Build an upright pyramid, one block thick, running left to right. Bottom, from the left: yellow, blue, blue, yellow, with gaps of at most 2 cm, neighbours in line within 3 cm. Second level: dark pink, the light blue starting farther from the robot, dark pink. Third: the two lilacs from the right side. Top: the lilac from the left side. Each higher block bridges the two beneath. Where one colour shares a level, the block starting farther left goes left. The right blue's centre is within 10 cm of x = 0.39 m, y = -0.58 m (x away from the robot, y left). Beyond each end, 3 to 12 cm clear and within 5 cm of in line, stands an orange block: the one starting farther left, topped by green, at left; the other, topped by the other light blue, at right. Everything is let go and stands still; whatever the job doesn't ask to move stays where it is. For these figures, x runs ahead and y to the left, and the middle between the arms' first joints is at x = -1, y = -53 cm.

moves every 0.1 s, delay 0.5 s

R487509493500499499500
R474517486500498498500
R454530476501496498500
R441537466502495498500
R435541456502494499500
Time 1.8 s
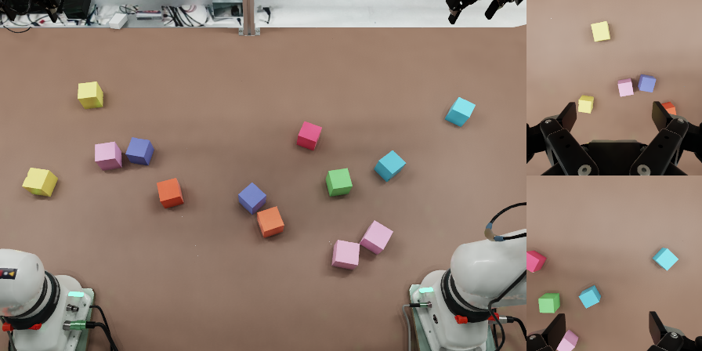C565 R618667422499600496598502518088e622612307 L372665420496600499600504497088e362612304

R435541450503493499500
R436540449503493500500
R437540450503493500500
R437540452503492501500
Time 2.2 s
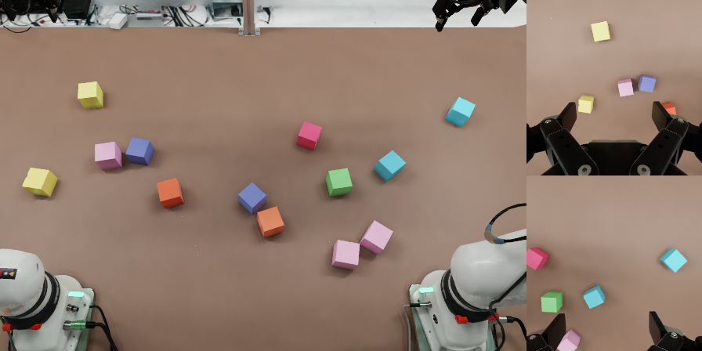C565 R604677419500600494597501524088e620611303 L372665420496600499600504497088e362612304

R437541453503492501500
R437541455503491502500
R437540456502491502500
R437539456502491502500
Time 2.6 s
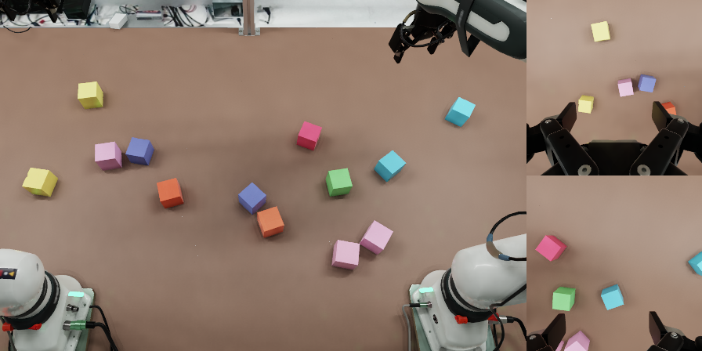C565 R585689408502600495594500533088e618610297 L372665420496600499600504497088e362612304

R437539458502491502500
R435540459502491502500
R434542461501491502500
R432544463500491502500
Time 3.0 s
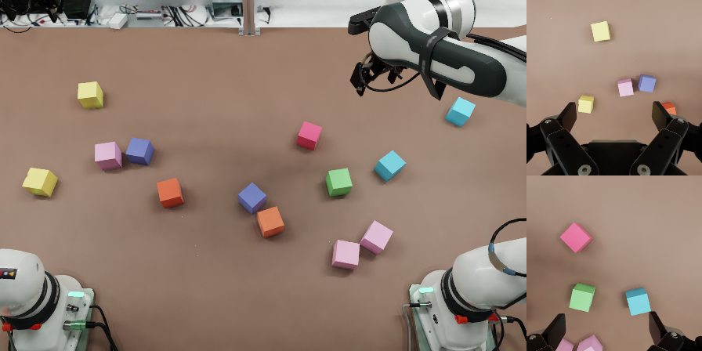C565 R562705394502600497589499546088e615610293 L372665420496600499600504497088e362612304

R432545466500492502500
R432546468500492501500
R433547470501492500500
R432547470501493500500
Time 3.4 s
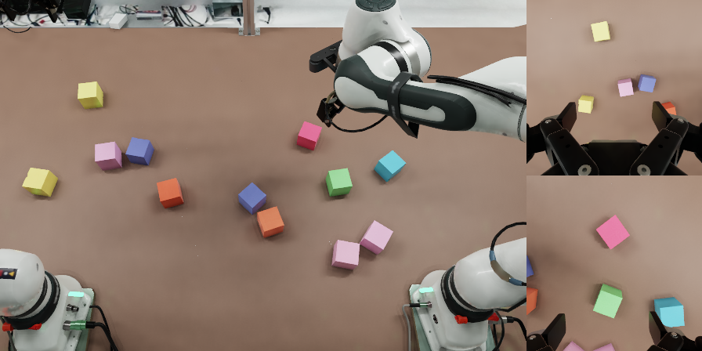C565 R545715383502600499584499555088e612610293 L372665420496600499600504497088e362612304

R429546471501493500500
R431546473500495501500
R433547475500496501500
R443547482
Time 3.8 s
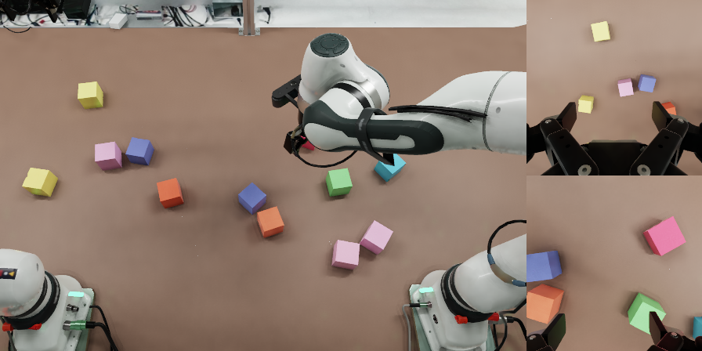C565 R522731369500600499577500564088e606613301 L372665420496600499600504497088e362612304

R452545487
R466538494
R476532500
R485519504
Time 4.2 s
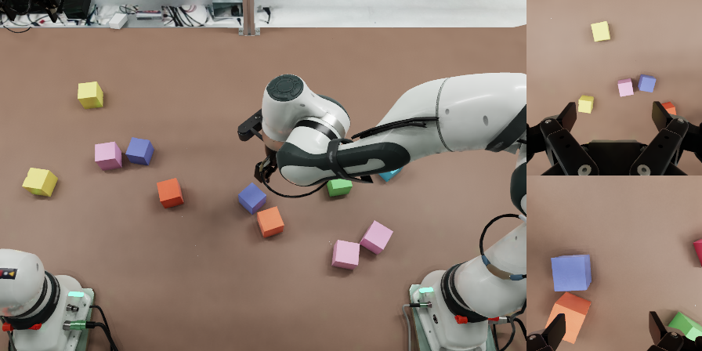C565 R503745358500600500572500570088e597619312 L372665420496600499600504497088e362612304

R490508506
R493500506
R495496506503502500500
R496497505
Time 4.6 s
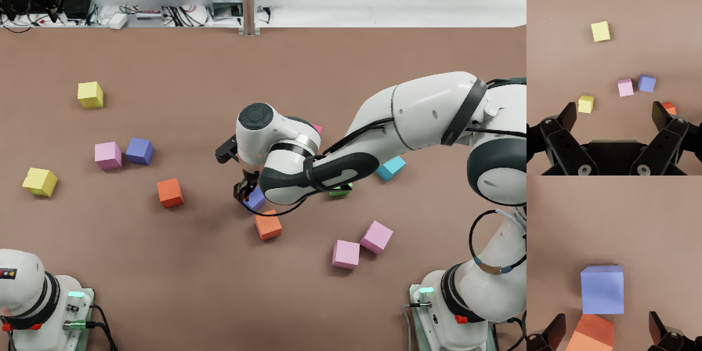C565 R495756354500600498571501571088e590625319 L372665420496600499600504497088e362612304

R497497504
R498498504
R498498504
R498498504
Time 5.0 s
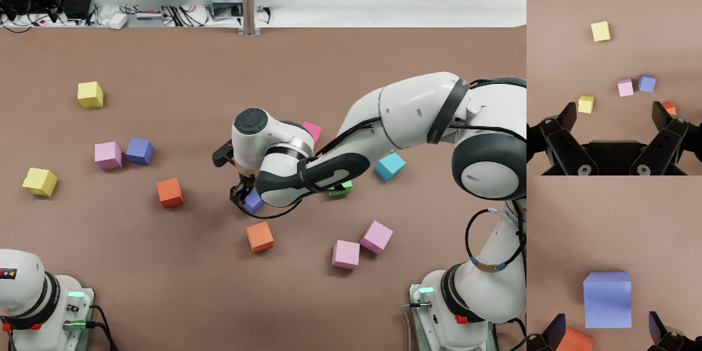C565 R493759354500600498571502570088e587627322 L372665420496600499600504497088e362612304

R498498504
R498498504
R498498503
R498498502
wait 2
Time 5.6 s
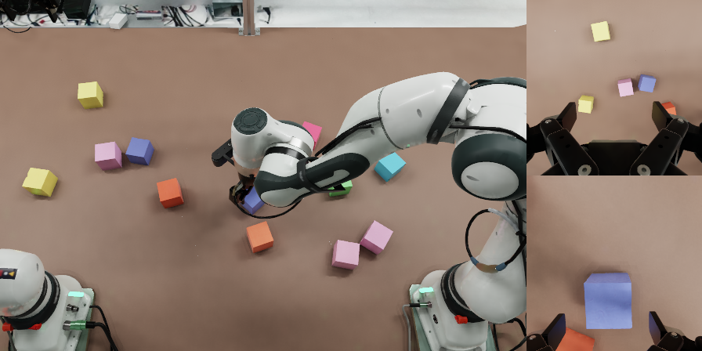C565 R493759355500600499572501570088e587628322 L372665420496600499600504497088e362612304

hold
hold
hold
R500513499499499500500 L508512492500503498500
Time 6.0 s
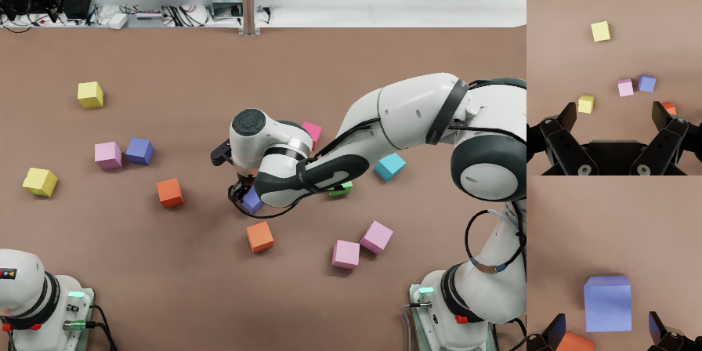C565 R492758355500600500572500569088e587628321 L372665420496600499600504497088e362612304

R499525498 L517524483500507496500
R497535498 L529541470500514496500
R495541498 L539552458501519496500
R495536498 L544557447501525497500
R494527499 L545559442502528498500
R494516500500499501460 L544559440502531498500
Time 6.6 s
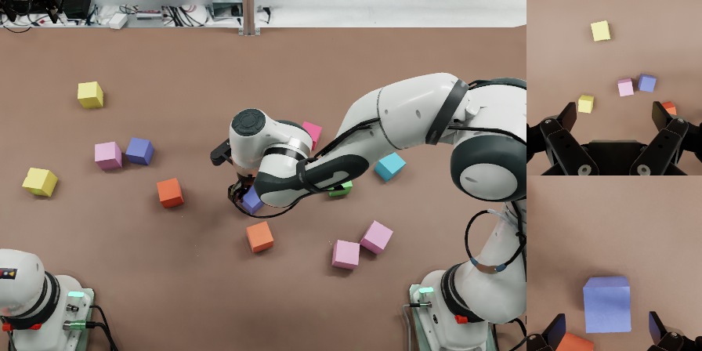C565 R492761355501600501572499570088e585629323 L374670420497600498600503494088e362611302

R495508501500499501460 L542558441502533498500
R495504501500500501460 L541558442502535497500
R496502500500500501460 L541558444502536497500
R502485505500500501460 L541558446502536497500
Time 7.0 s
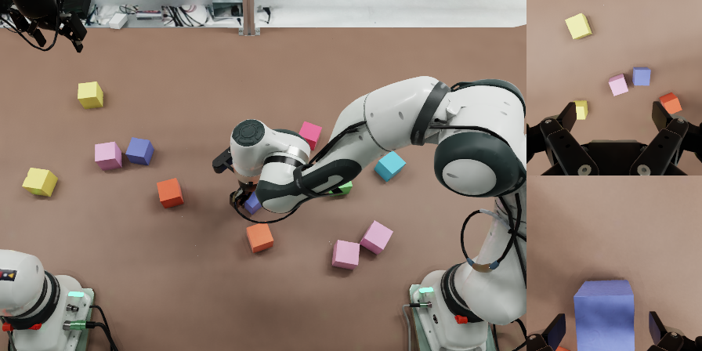C565 R493770355501600500572499570088e583632325 L385685411498600497596501474088e363610296

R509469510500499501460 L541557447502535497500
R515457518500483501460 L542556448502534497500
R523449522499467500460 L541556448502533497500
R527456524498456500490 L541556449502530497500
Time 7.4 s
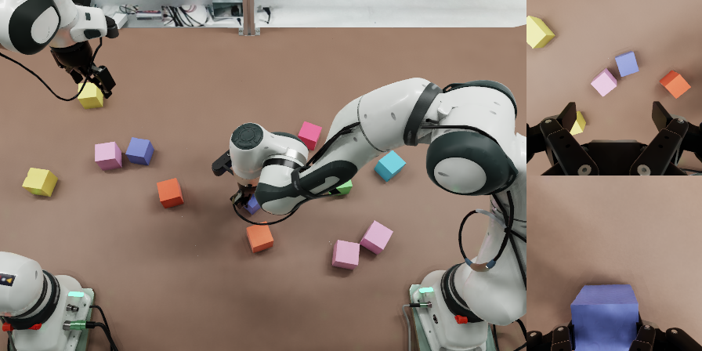C565 R492772355501600500571499570052e582634326 L398705396498600497581500442088e363609287

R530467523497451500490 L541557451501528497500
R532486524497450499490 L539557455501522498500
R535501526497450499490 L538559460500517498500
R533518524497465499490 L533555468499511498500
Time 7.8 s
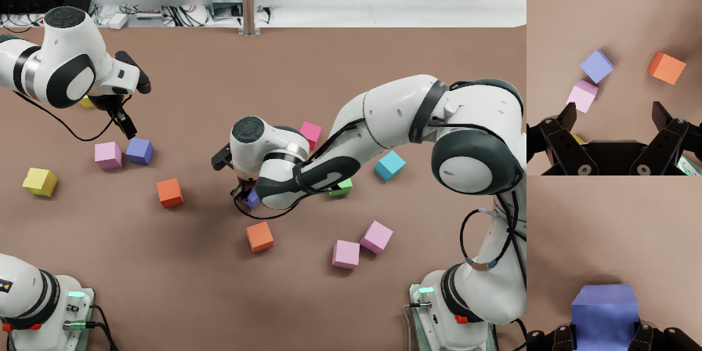C565 R493765361500600502562498579052e585632326 L412724381498600499556500417088e364609284

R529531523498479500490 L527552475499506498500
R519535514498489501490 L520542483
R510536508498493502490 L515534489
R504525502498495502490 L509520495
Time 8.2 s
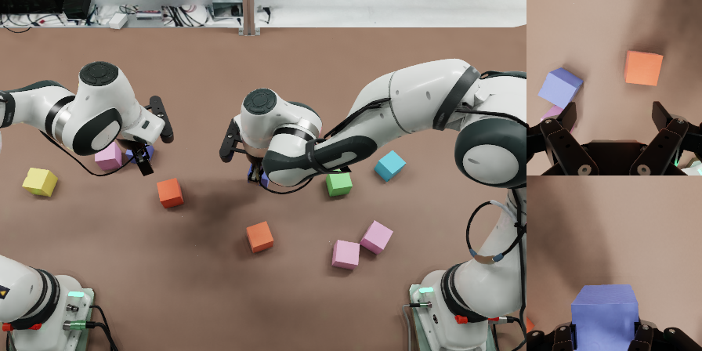C565 R500757372500600502517498599052e592629328 L423742367498600501533501406088e366610286

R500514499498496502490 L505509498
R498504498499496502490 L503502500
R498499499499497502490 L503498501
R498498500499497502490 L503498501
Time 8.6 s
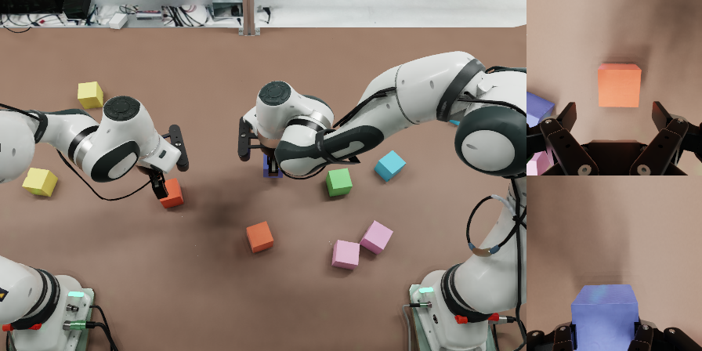C565 R509766379502600502502498600052e594631332 L430756360500600499528499404088e371610294

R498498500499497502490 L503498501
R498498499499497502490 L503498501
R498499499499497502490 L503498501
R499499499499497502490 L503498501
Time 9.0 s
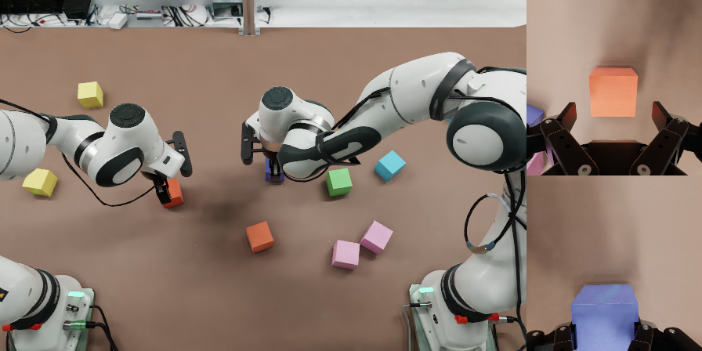C565 R509769379501600501501499600052e593633335 L430759359500600499528498404088e373611297

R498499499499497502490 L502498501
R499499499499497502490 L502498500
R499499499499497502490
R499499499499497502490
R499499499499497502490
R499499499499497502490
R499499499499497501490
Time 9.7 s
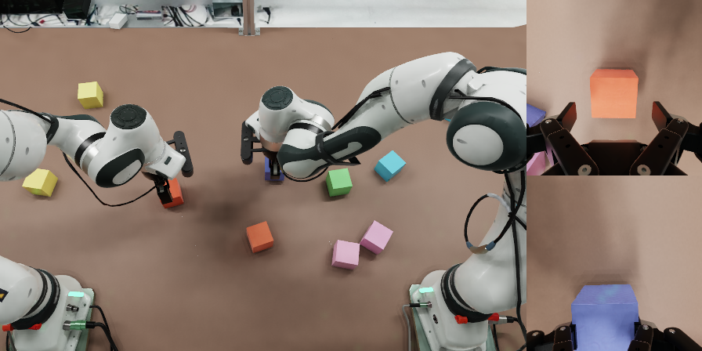C565 R509769379501600501501499600052e593633335 L431759360500600500528500404088e373611297

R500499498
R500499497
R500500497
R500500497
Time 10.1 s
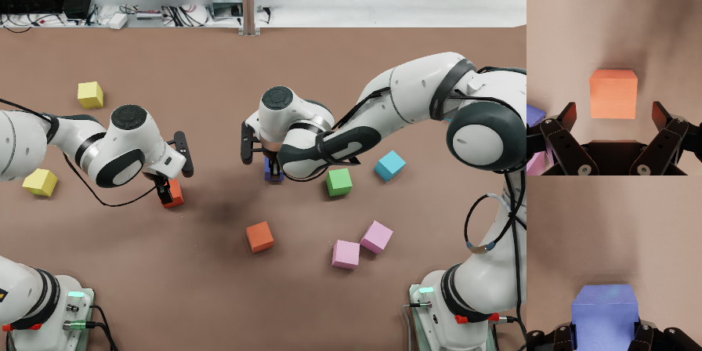C565 R509769379501600501500499600052e593633335 L431759359500600500528500404088e373611297

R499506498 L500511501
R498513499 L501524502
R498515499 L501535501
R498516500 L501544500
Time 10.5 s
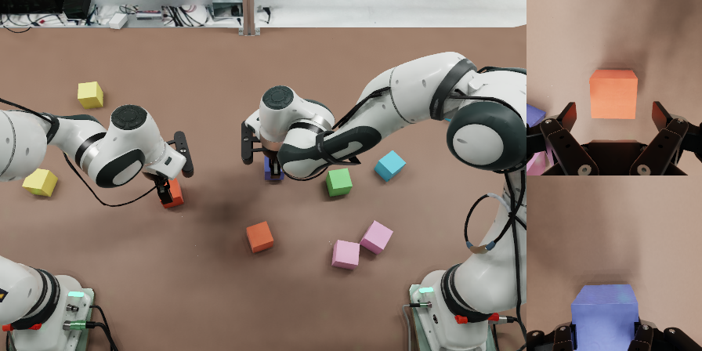C565 R509769380501600501498499600052e593633335 L431759360500600500528500404088e373611298

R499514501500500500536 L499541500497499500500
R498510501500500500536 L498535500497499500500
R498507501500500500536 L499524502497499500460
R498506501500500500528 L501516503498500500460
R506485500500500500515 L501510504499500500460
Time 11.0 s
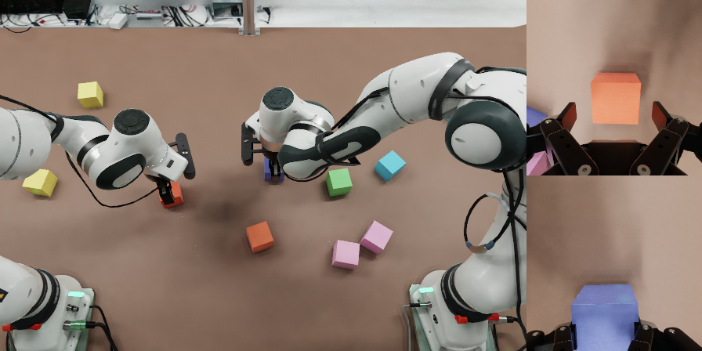C565 R509772379500600500498500600052e593634336 L432765360500600503528502404088e375613302

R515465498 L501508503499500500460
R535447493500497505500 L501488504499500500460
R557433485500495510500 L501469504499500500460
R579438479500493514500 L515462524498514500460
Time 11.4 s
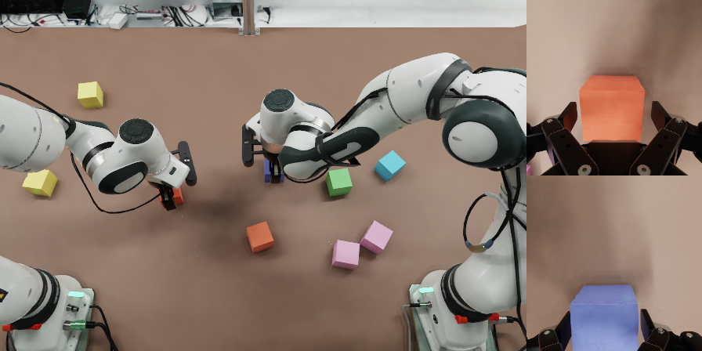C565 R509773379500600499498501600087e594634336 L431771359500600501528501404064e377615308

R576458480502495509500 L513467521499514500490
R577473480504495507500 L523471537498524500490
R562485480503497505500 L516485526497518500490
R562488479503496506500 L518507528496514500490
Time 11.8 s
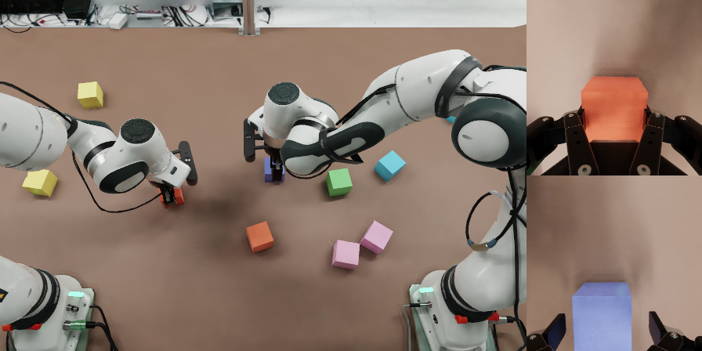C565 R512760379489599496494504600088e601627329 L433768361500600501527501404059e377614307

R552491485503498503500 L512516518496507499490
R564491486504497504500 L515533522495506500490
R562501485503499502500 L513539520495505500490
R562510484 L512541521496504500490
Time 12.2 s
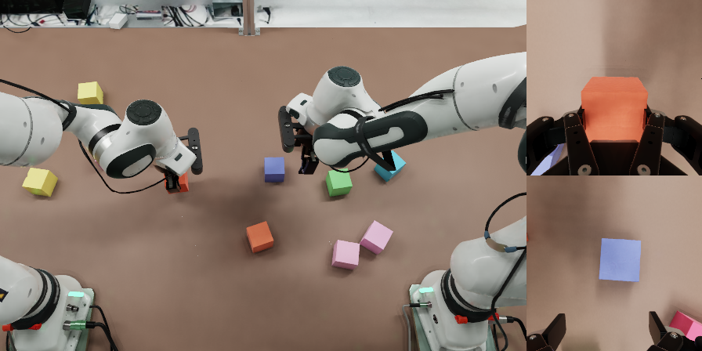C565 R531751374477597494488504599088e610616313 L439757370499600504508504400059e376614306

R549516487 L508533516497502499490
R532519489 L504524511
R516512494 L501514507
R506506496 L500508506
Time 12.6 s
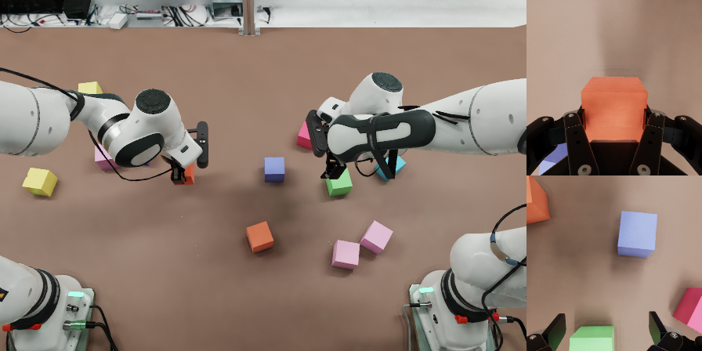C565 R544751371471596494484502599088e610612301 L442761374499600503503503400059e378616311

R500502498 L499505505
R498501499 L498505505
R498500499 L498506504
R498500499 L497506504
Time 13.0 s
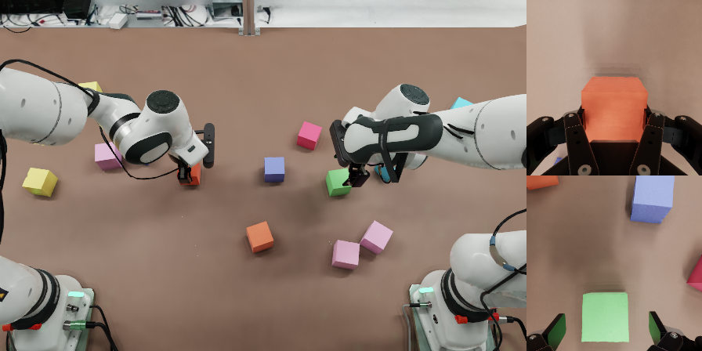C565 R557757368474596495484500599088e609611296 L445768376500600501502501400059e381620319

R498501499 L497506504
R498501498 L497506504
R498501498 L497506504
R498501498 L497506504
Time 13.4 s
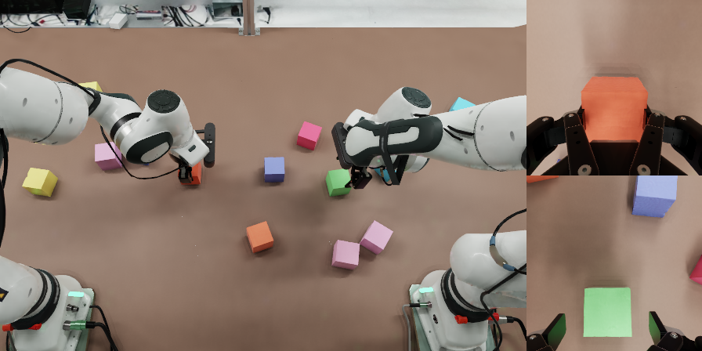C565 R557757368474596495484500599088e609611296 L445768377500600501502501400059e381620319

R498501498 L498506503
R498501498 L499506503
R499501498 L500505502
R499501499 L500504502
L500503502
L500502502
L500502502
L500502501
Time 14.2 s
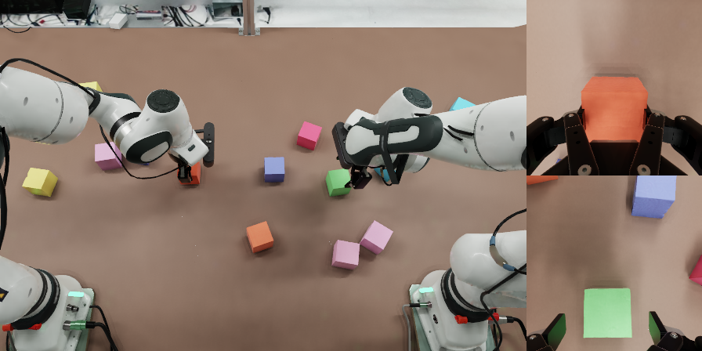C565 R557757368473596495485500599088e609611296 L444768377500600500503500400059e381621320

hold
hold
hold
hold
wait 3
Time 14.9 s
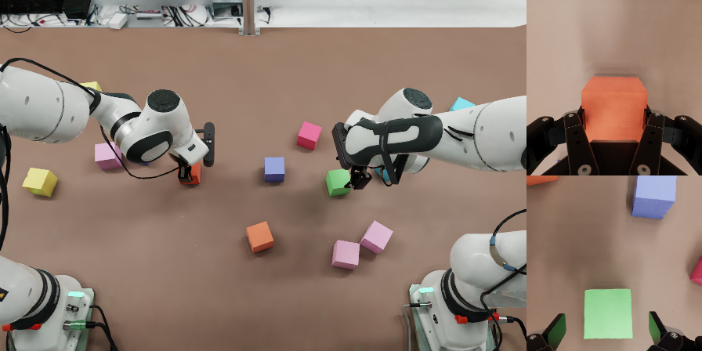C565 R557757368472596496485500599088e609611296 L444769377500600500503500400059e382621320

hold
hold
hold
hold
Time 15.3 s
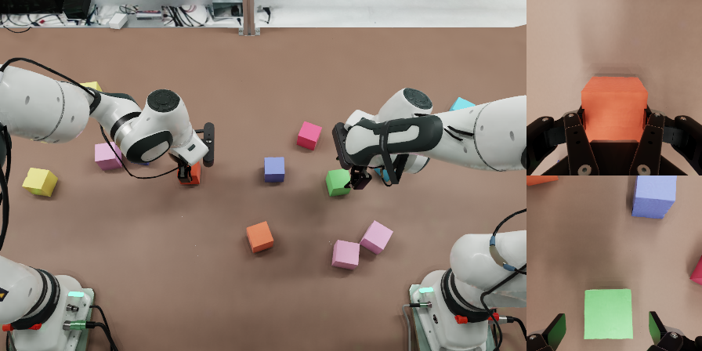C565 R557757368472596495485500599088e609611296 L444769378500600500502500400059e382621321

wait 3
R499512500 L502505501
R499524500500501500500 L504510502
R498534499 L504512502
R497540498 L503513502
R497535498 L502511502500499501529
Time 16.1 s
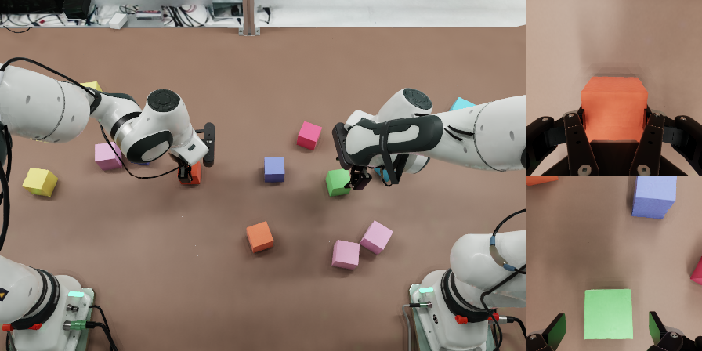C565 R557757368472596496485500599088e610611298 L444769378500600500502500400059e382621321

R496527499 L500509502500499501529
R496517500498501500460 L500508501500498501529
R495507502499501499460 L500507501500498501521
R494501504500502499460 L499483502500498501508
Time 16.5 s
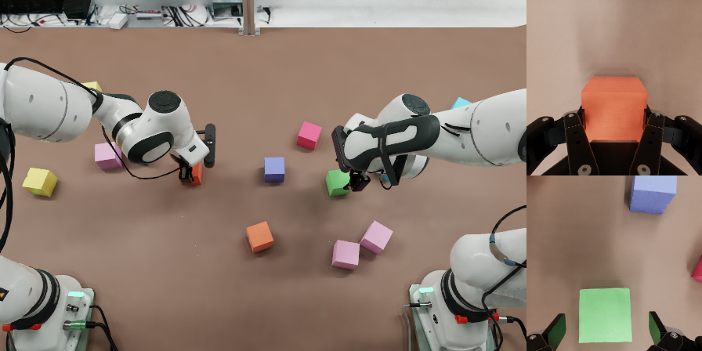C565 R557765368472596497485498599088e611613307 L445771378501600500500500400059e382622323

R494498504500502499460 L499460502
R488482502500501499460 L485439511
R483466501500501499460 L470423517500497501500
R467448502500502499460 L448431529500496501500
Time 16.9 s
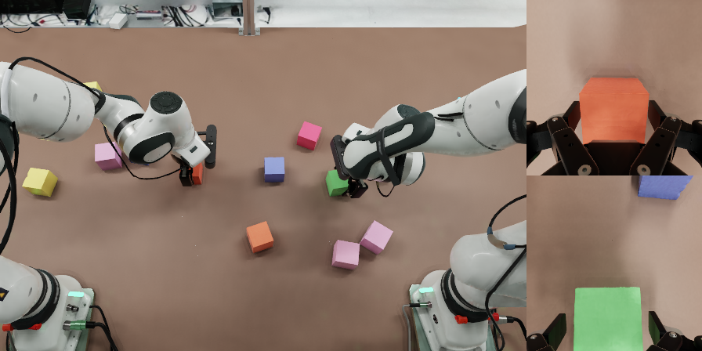C565 R558772367472596495484500599063e614616316 L446773378501600499500499400088e382622323

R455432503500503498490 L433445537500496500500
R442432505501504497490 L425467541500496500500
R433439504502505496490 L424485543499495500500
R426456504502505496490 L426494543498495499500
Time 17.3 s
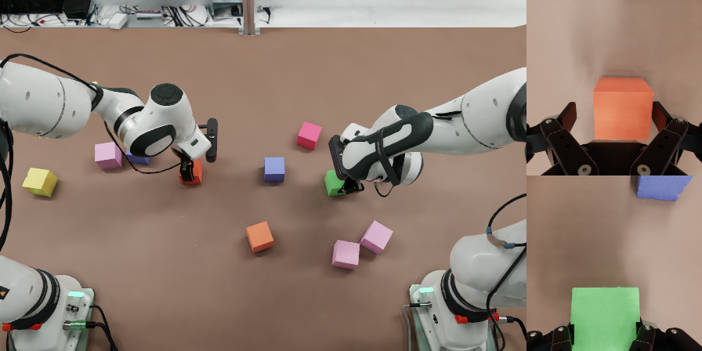C565 R555771368471596495484500599055e613616315 L445762383500600500501500400088e379620320

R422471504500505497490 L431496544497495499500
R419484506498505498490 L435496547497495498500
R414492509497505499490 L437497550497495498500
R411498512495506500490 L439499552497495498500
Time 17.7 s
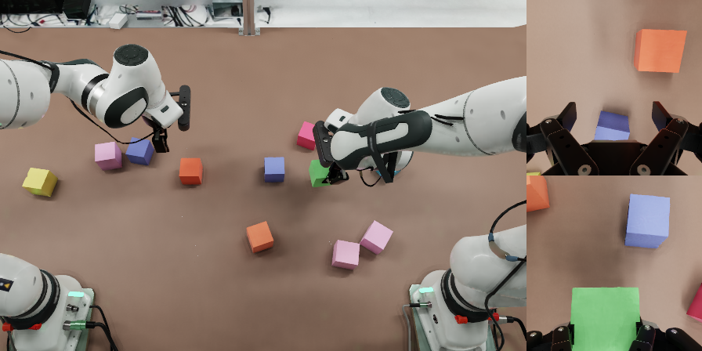C565 R534752370470595497486499599055e610613307 L420749400499600503504503400088e371616314

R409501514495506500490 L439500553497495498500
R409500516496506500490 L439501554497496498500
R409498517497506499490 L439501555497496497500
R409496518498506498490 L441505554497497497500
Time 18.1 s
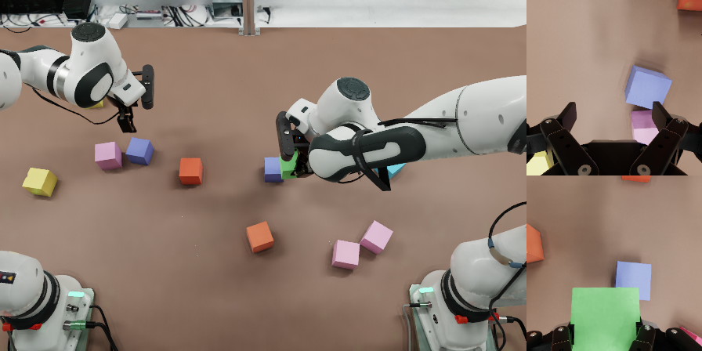C565 R513745370472596501489496599055e606616310 L399748414498600503508503400088e367617317

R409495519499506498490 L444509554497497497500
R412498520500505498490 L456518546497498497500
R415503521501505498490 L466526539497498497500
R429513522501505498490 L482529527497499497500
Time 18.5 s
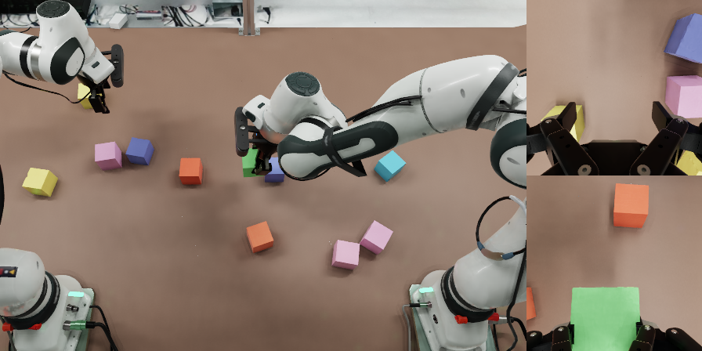C565 R486745371471596498493499600055e597625324 L376747430498600503512503401088e362621326

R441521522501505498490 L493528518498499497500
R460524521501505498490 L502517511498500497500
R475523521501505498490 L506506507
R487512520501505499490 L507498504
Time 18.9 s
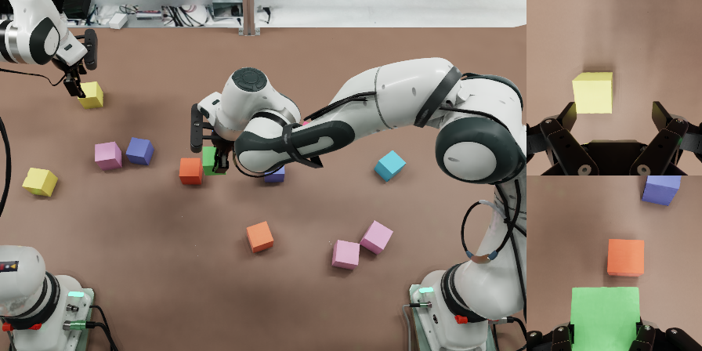C565 R460745372471596498494501600055e582638331 L357751444498600502514502401088e356628336

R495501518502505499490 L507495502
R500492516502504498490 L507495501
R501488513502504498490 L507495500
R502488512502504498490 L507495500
